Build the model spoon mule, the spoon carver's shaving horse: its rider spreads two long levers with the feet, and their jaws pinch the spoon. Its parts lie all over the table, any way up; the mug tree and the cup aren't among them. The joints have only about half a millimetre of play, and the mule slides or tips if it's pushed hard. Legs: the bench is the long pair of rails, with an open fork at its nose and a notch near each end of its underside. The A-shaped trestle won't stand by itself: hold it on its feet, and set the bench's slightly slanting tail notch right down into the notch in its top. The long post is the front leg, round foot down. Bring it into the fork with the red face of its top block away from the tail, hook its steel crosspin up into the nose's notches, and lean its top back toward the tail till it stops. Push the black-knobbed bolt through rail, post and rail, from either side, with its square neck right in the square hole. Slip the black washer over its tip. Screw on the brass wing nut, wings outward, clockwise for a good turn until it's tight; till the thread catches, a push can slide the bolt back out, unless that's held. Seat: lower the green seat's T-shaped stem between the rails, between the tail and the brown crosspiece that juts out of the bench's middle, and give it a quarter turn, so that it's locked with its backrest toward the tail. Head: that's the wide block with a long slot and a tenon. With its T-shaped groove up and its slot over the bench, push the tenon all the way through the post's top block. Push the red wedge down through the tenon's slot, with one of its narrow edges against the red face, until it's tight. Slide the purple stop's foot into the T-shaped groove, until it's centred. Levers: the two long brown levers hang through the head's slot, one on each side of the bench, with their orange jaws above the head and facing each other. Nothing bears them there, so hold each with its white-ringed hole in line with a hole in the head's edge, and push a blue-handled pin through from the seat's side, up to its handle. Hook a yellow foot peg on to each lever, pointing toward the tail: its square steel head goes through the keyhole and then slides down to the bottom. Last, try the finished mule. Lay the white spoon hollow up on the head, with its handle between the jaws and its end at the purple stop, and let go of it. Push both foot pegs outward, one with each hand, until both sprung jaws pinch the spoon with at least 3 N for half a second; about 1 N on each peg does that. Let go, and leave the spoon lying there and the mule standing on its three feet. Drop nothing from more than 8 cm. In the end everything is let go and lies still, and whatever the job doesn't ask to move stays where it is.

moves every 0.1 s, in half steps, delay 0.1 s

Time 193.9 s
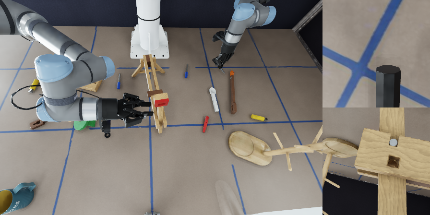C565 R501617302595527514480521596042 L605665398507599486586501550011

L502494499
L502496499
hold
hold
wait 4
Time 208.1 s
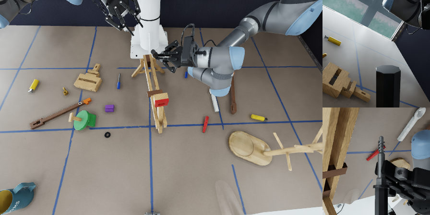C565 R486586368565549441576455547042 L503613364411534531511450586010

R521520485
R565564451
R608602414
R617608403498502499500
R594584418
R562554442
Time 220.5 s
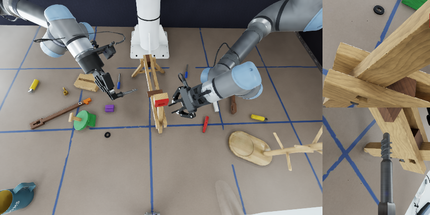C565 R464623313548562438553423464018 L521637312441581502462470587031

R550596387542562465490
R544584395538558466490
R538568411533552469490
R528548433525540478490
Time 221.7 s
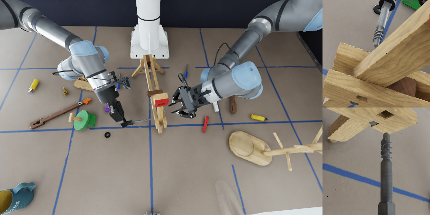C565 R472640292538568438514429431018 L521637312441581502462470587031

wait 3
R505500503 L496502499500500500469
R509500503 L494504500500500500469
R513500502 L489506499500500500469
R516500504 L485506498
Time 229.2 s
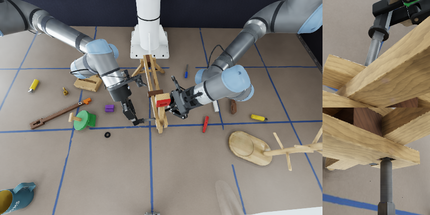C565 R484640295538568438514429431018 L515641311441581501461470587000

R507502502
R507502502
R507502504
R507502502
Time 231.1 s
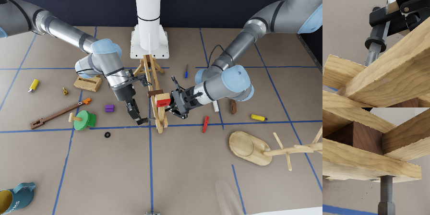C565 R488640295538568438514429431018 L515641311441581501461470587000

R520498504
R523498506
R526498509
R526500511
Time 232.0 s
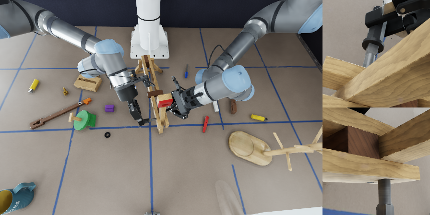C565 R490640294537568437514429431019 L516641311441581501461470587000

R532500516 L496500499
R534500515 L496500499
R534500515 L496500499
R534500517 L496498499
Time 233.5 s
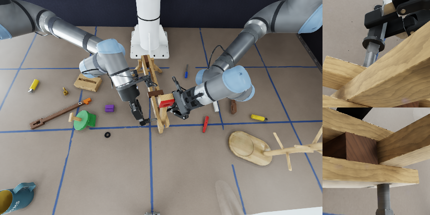C565 R491639294536568437514429431019 L516641311441581502461470587000

R535502519 L492496500
R533502519 L492496500
R533502519 L492496500
R533504519 L492496500
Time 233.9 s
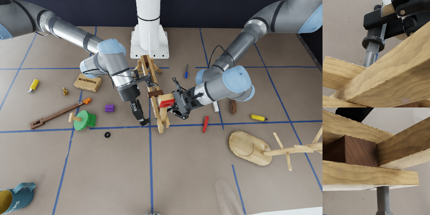C565 R492639294536568437514429431019 L516641311442581502461470587000

R530502518 L492496500
R529502519 L492496500
R529502519 L492496500
R529504519 L492496500
R526502517 L492496500
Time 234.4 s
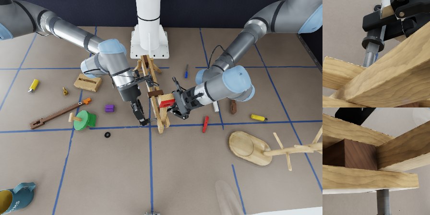C565 R493639294536568437514429431019 L516641311442581502461470587000

R526502517 L492496500
R524502518 L492496500
R524502518 L492496500
R524502518 L492496500
R522502517 L492496500
R522502517 L492496500
R522502517 L492496500
R522502517 L492496500
R520502517 L492496500
R520502517 L492496500
R519502515 L492496500
R519502515 L492496500
R519502515 L492496500
R517502516 L492496500
R517502516 L492496500
R517502516 L492496500
R517502516 L492496500
R517502516 L492496500
R517502514 L492496500
R515502514 L492496500
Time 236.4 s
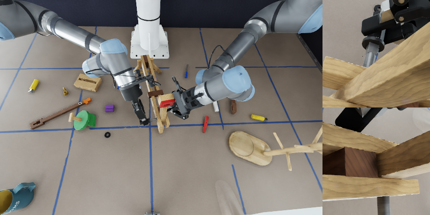C565 R494639295537568437514429431019 L516641311442581502461470587000

R515502514 L492496500
R515502514 L492496500
R515502514 L492496500
R515502514 L492496500
R515502514 L492496500
R515502514 L492496500
R510500512504496501490 L492496500
R504500507507498502490 L492496500
R497500503509498503490 L492496500
R489498499514500504490 L492496500
R482498495512500505490 L492496500
R474496491511500503490 L492496502
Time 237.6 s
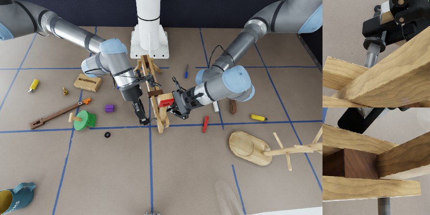C565 R494640295536571439515431429019 L516641311441581501461470587000

R476496490507500502490 L494498502
R471494488 L495498504
R472494490 L497500503
R474494489
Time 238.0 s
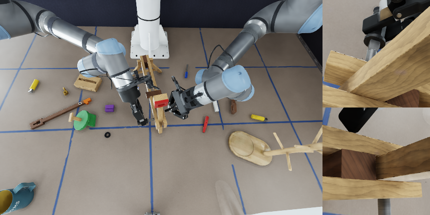C565 R491640295535573442516434426019 L515641311441581501461470587000

R474494491
R474494491
R476494490
R479494492
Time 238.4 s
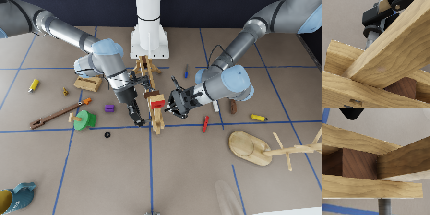C565 R488640294535574442516435426019 L515641311441581501461470587000

R481494491
R481492493
R483492492
R483492492
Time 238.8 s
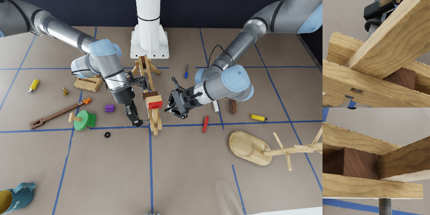C565 R486640293535574442516435426019 L515641311441581501461470587000

R486492494
R488492493
R490494495
R490494495
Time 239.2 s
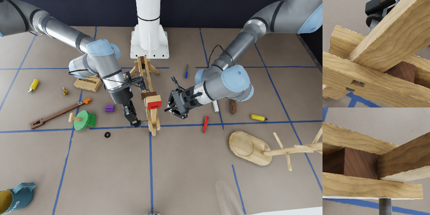C565 R485640293535574442516435426019 L515641311441581501461470587000

R490494495
R490492495
R490492495
R490492495
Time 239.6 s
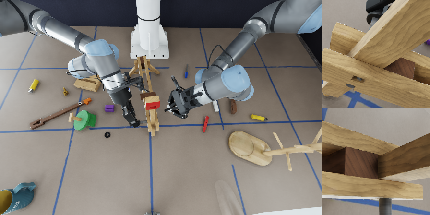C565 R484640293535574442516435426019 L515641311441581501461470587000

R490492495
R490494495
R490494495
R490494495
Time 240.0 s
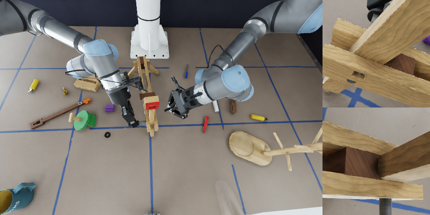C565 R483639292535574442516435426019 L515641311441581501461470587000

R490494495
R492492494
R494492493
R494492495
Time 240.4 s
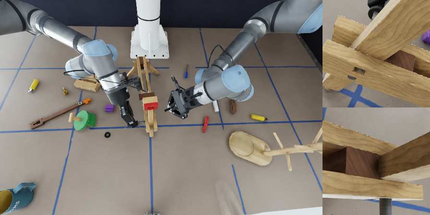C565 R482640292535574442516435426019 L515641311441581501461470587000

R496492495
R497494497
R499494496
R499494496
R499496498
hold
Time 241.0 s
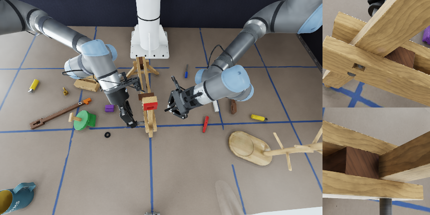C565 R481639292535574442516434426019 L515641311441581501461470587000

hold
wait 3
R492482515
R475446543
R465428558
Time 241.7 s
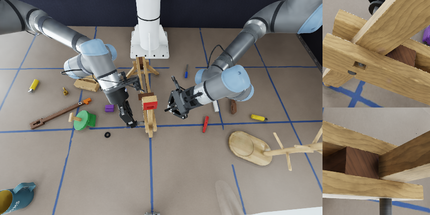C565 R481638292535573442516434426019 L515641311441581501461470587000

R470438553
R478458540
R488478524
R494490514
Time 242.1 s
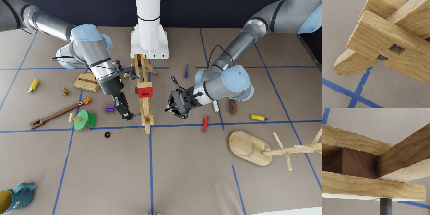C565 R477630298535573442516434427019 L515641311441581501461470587000

R498498507
R499500504
R499502504
R501502502
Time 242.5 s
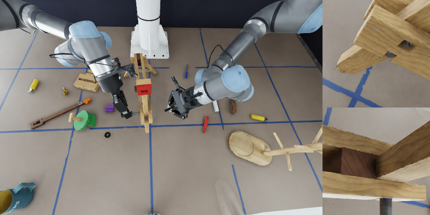C565 R477629299535573442516434426019 L515641311441581501461470587000

hold
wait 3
R479520479498502499490
R436552440494506495490
R410566422494508493490
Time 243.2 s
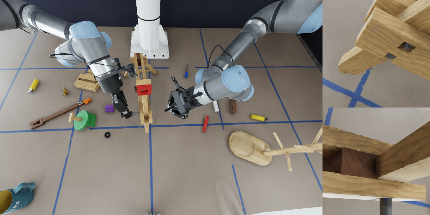C565 R476630299535573442516434426019 L515641311441581501461470587000

R416558427494508495490
R437540448494506495490
R462522470
R478508483
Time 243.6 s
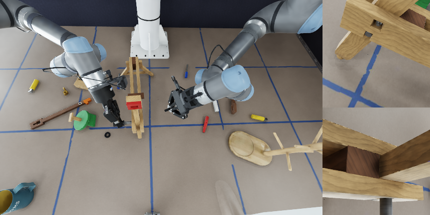C565 R468637291535571439512432427019 L515641311441581501461470587000

R486502489
R491498492
R494498495
R497498497
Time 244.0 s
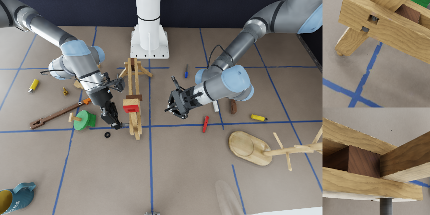C565 R466638289535571439511432428019 L515641311441581501461470587000

hold
hold
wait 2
R494482516
R476448547
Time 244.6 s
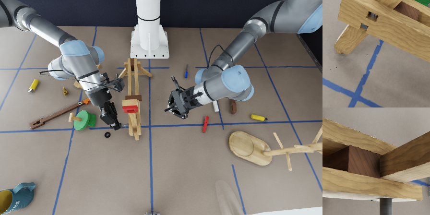C565 R465638289535570438511431428019 L515641311441581501461470587000

R468430562
R471438557
R482458543
R490476528
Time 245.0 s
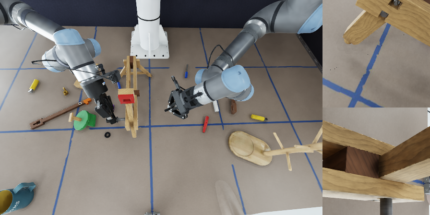C565 R462631294535570438511431428019 L515641311441581501461470587000

R496490516
R499496511
R502500506
R502502506
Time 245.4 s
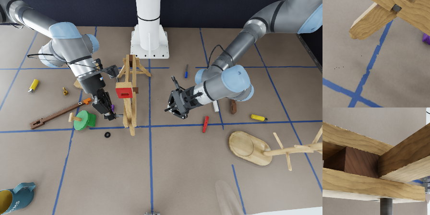C565 R461629296535570438511431428019 L515641311441581501461470587000

R503502503
hold
hold
hold
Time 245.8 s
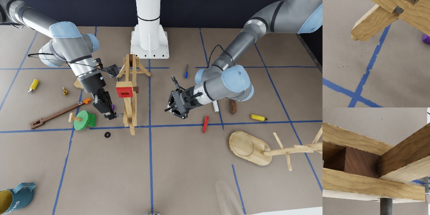C565 R461629297535570438511431428018 L515641311441581501461470587000

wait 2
R477518478500504500490
R430552441501510498490
R406566424501512498490
R412556430499512498490
R435540450499508498490
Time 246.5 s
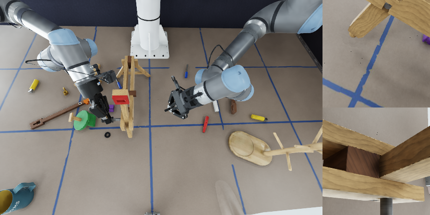C565 R456634292534571438509432427018 L515641311441581501461470587000

R460522472
R476510484
R487504491
R492500494
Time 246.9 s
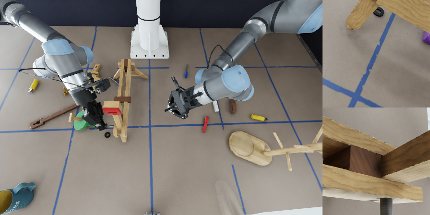C565 R451638288533570437507432427018 L515641311441581501461470587000

R494498495
R498498499
hold
hold
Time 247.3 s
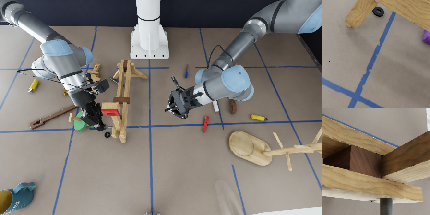C565 R449638287533570437506432427018 L515641311441581501461470587000

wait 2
R492482517
R477448549
R469432564
R473440556
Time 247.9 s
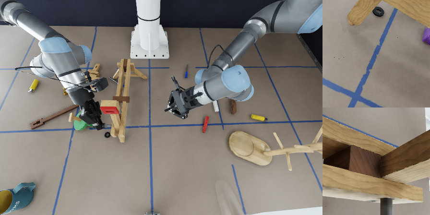C565 R448635289533570436506431428018 L515641311441581501461470587000

R482458543
R491478526
R496490514
R498498509
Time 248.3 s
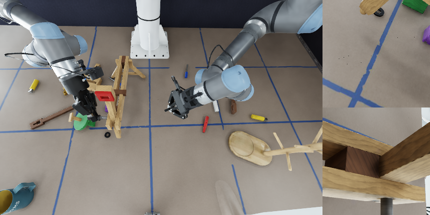C565 R445629295533570436506431428019 L515641311441581501461470587000

R499500504
R501502504
hold
hold
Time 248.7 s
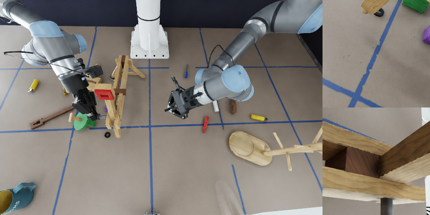C565 R445629295533570437506431427019 L515641311441581501461470587000

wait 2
R477520480500506500490
R430552448501516502490
R405568432500522500490
R412556436500520500490
R434540455500514500490
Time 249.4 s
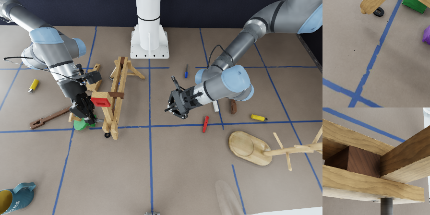C565 R440634292529571436503432427019 L515641311441581501461470587000

R460520472500508500490
R476508484
R487502491
R492500494
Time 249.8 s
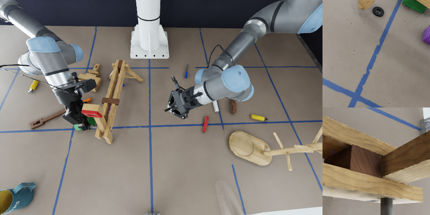C565 R434637288527571434500432427019 L515641311441581501461470587000

R494498495
hold
hold
hold
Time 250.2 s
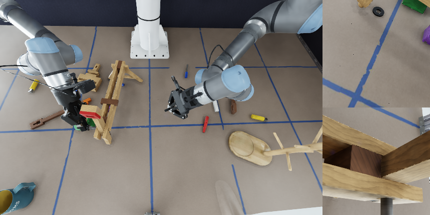C565 R433638287526571434500432427019 L515641311441581501461470587000

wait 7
R485484484504500501490
R450448450511502501490
R433428435515504502490
R439434441513504500490
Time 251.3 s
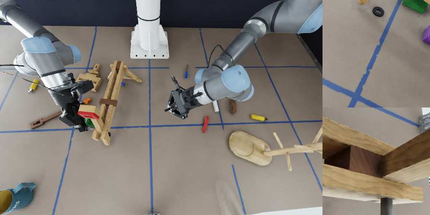C565 R431636285526572436500433426019 L515641311441581501461470587000

R456452459508504500490
R474472476
R488484487
R494492493
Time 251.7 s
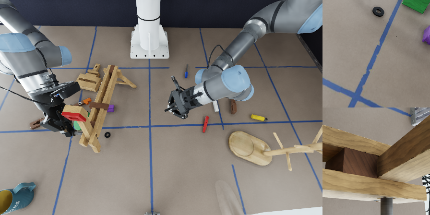C565 R425629279525575438499437423019 L515641311441581501461470587000

R496494495
R499496496
hold
hold
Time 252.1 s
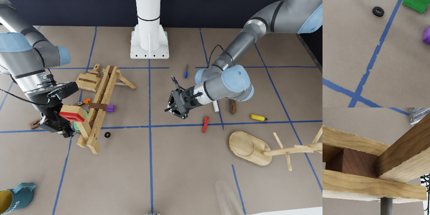C565 R424628279525575438498437423019 L515641311441581501461470587000

hold
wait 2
R463488515501500504490
R397458545503500512490
R364442563503500516490
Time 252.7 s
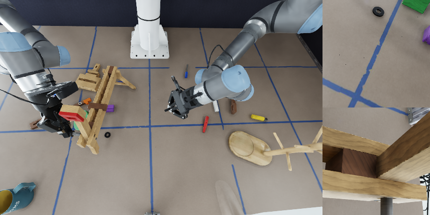C565 R423628279524575438498437423019 L515641311441581501461470587000

R381446556502500514490
R414462542503498510490
R451478525
R475490514
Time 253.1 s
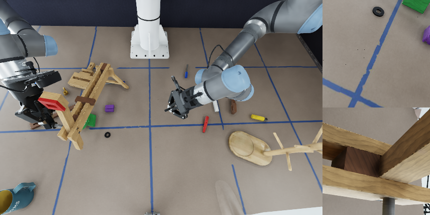C565 R410622285520577439502437422019 L515641311441581501461470587000

R488496508
R495498504
hold
hold
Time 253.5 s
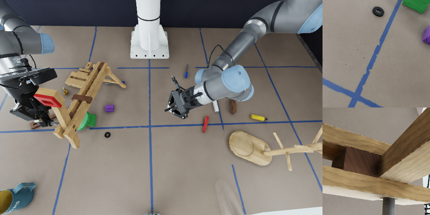C565 R408621286520577440503438422019 L515641311441581501461470587000

hold
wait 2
R522504510499500502490
R570512538500500508490
R627518577501498516490
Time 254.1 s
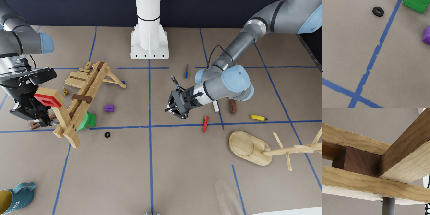C565 R408621287520577440503438422019 L515641311441581501461470587000

R675518619501496523490
R688514642500496527490
R661506634499494523490
R613502600499496517490
